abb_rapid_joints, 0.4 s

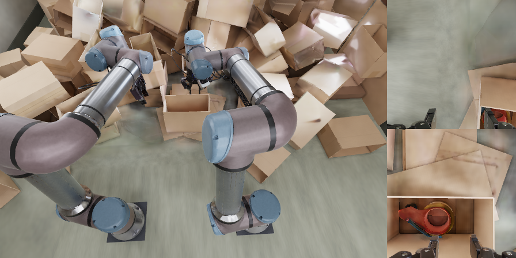R joints 99 -73 89 -106 -90 -168, 575 -55 319, -1 0 -100, -3 -100 0, 41. L joints 73 -80 90 -88 -108 76, 499 185 372, -28 -25 -93, 96 -3 -28, 60. Camera -133 -23 1119, 52 -1 -86, -5 -100 -1
T_ROB_R: MoveAbsJ [99.0,-72.7,88.7,-106.2,-90.3,-168.3], vmax, fine, tool0;
T_ROB_R: g_MoveTo 41.1;
T_ROB_L: MoveAbsJ [73.4,-80.1,90.1,-88.1,-108.1,76.0], vmax, fine, tool0;
T_ROB_L: g_MoveTo 60.3;

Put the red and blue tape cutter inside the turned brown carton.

T_ROB_R: MoveAbsJ [98.9,-72.8,88.7,-106.2,-90.3,-168.4], vmax, fine, tool0;
T_ROB_R: g_MoveTo 41.5;
T_ROB_L: g_MoveTo 60.0;
